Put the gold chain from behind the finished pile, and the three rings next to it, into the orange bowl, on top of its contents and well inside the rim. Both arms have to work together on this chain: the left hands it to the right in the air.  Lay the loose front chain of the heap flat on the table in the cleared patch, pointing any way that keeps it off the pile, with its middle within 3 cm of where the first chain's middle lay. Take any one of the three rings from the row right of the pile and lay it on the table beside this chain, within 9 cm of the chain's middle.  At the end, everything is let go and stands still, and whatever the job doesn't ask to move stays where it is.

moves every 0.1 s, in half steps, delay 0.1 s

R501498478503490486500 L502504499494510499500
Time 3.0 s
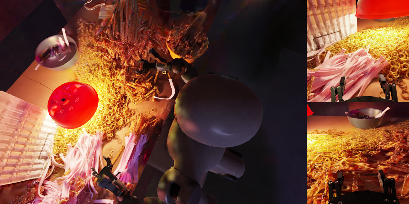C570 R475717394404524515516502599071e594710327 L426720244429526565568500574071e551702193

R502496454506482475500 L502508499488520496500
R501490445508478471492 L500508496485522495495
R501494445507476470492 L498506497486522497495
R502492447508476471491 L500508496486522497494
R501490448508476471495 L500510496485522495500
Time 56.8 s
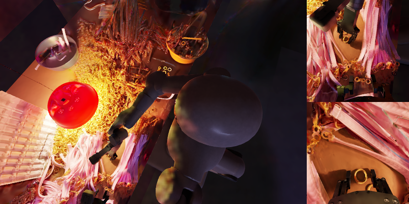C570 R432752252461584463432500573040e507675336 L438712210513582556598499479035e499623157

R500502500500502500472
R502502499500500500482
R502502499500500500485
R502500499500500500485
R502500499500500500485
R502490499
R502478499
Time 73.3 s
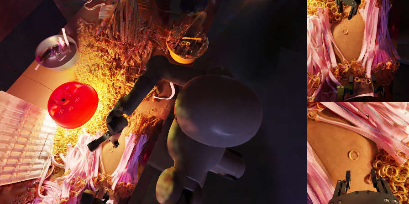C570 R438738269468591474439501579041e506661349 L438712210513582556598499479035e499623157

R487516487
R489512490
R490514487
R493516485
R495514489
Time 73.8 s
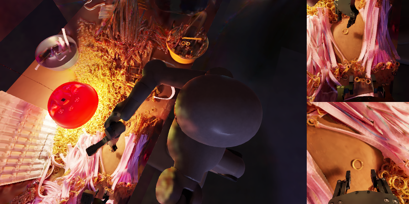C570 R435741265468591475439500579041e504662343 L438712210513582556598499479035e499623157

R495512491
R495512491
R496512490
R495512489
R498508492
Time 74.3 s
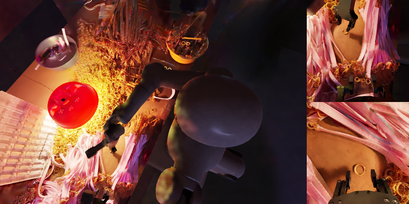C570 R434744262468591475439500579041e503663340 L438712210513582556598499479035e499623157

R499504498
hold
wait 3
R501514502
R500524500
R500528500
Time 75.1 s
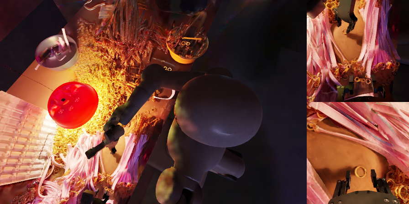C570 R434746262467591475439500579041e503663339 L438712210513582556598499479035e499623157

R500526500498500501500
R501524502
R502522503
R500516504
R500510500
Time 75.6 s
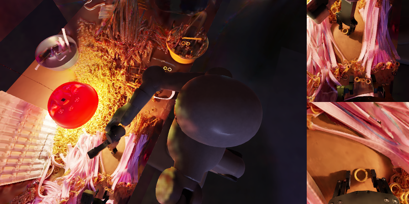C570 R433752262467591474439500579041e504666337 L438712210513582556598499479035e499623157

R502506499500500500471
R503506501501500497471e504514500
R504504502501500497481e504512500
R504504502499500498487
R504504502500500500487
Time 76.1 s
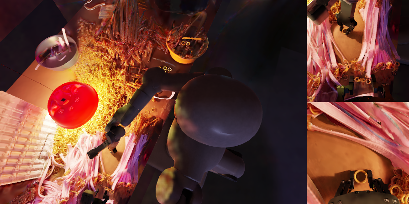C570 R433752262467591474439500579027e504667337 L438712210513582556598499479035e499623157

R504504502500500500487
R504492502
R504480502
R498458501
R494440501
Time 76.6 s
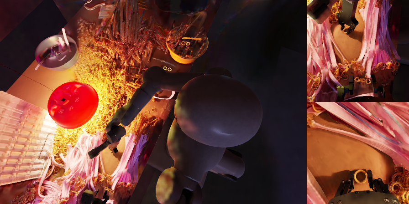C570 R435749262468591474439501579027e504667338 L438712210513582556598499479035e499623157

R492458502
R492482502
R497494502
R497494502
R496496500
R496496500
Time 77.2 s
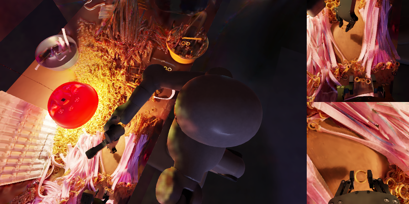C570 R434744262467591474439501579027e504665340 L438712210513582556598499479035e499623157

R497498502
hold
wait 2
R512482519
R523464537
R526456550
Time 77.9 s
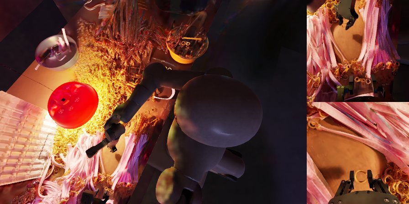C570 R436741266467591474439501579027e505663345 L438712210513582556598499479035e499623157

R529458550
R530464552502500499490
R531466554e520464556
R532472556e524460558
R532476560501502502490
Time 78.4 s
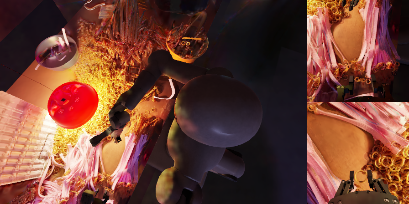C570 R443732278468591474439501579027e510658358 L438712210513582556598499479035e499623157

R537484560
R536488558500504500490
R535492561
R536492558e545472550
R537494560498502501490e547468549
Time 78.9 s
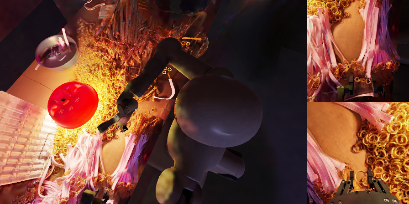C570 R453729294467591475441501580027e522653373 L438712210513582556598499479035e499623157

R536494562501504502490
R537496564
R537496560500502500490
R538496561
R539496560500504500490
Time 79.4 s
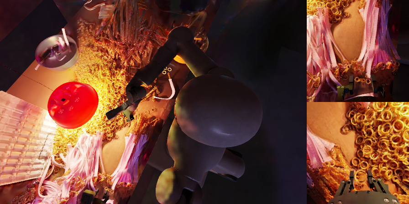C570 R462727310466591475442500582027e536648384 L438712210513582556598499479035e499623157

R538496561
R539496560499504498490
R539496560
R539496560
R541496559500504500490e570478518
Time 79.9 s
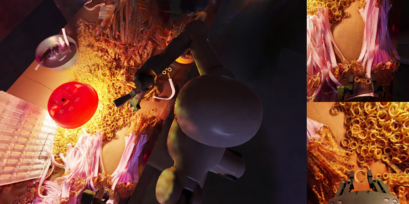C570 R471725325465591476444501583027e553645391 L438712210513582556598499479035e499623157

R541496559
R540492557500504500490
R540492557500506500490
R543494558
R543494558500506500490
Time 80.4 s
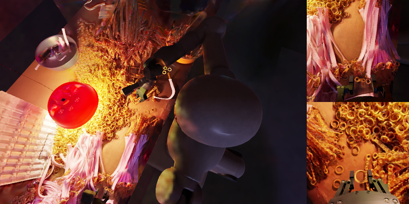C570 R481723340464591477447500585027e571642393 L438712210513582556598499479035e499623157

R542494556500506500490
R544494555499506498490
R545494554499506498490
R545492554500506500490
R546492552500506500490
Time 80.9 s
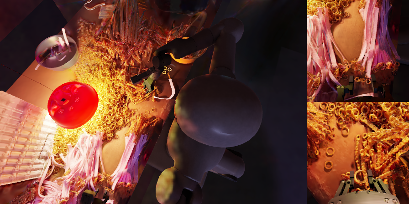C570 R492722355464591479451500587027e590641390 L438712210513582556598499479035e499623157

R544492553500506500490
R543490551498506501490
R545490550498508501490
R544490553500508500490
R544490553500506500490
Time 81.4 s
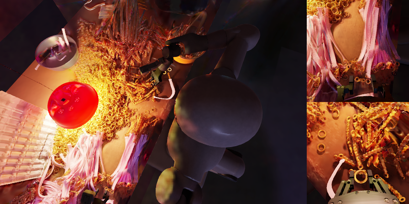C570 R504719368463591481455501589027e607642383 L438712210513582556598499479035e499623157

R544490553500508500490
R548490551500508500490
R549490549498508501490
R549492549498508501490e538482467
R550492551500508500490e533478470
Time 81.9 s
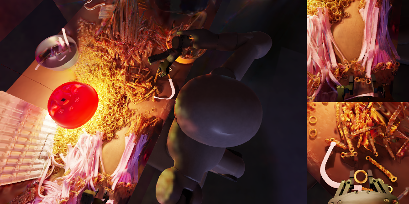C570 R516716381461590483460500592027e618643375 L438712210513582556598499479035e499623157

R555494548501508497490
R554492549501508497490
R551492548500508500490
R551490548500508500490
R554490549499508498490
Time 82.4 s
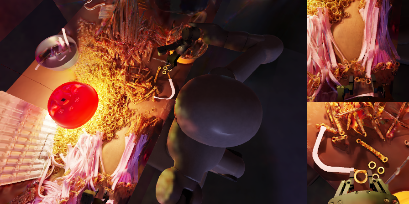C570 R529714393461591485466500594027e625639368 L438712210513582556598499479035e499623157

R553490547500508500490
R553490547500510500490e515476479
R553490547500508500490e510472482
R555494548501508497490
R555492548501508497490
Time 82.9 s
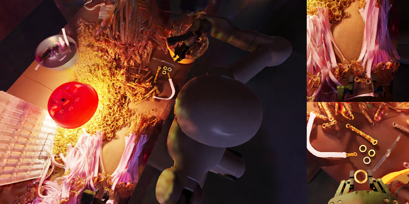C570 R540711404460591488472500596027e629636363 L438712210513582556598499479035e499623157

R553490547499508498490
R552492550500510500490
R552494550502510499490e498470497
R552498550499508498490e494466501
R557502550501508497490
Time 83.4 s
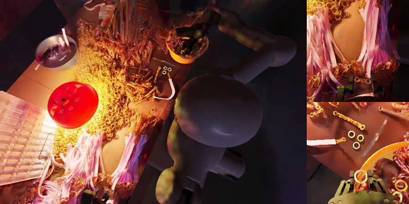C570 R555708418459591491480500598027e630632361 L438712210513582556598499479035e499623157

R552504550499510498490
R549506549499510498490
R546514552500512500490e486482516
R540516546500510500490e483480518
R531514528498506497490
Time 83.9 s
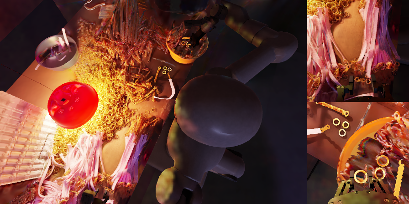C570 R567710431458591496489500599027e628630363 L438712210513582556598499479035e499623157

R521514522499506498490
R521518522
R520518521499504498490
R513514518498504501490e487488513
R509510511e487484510
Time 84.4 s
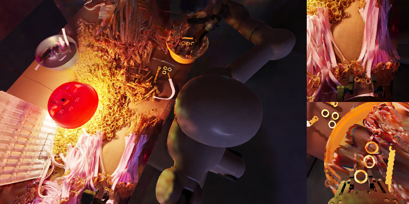C570 R571712437458591497494500600027e625629366 L438712210513582556598499479035e499623157

R511514507500502496490
R505514504
R502514503
R505516504
R501516502
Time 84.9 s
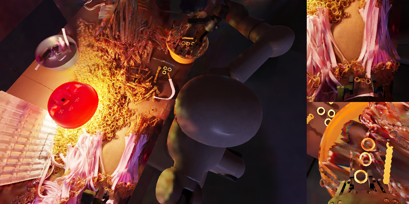C570 R573715439459591498495500600027e624627368 L438712210513582556598499479035e499623157

R500514500
R499508498498500501516e493490504
R499504498499502503516e495488503
R503504498500500500512
hold
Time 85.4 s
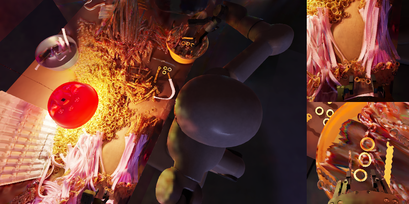C570 R573717439458591498496500600041e623627369 L438712210513582556598499479035e499623157

hold
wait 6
R500484500
R500468500
R485462488502496499500
R470464471500492500500
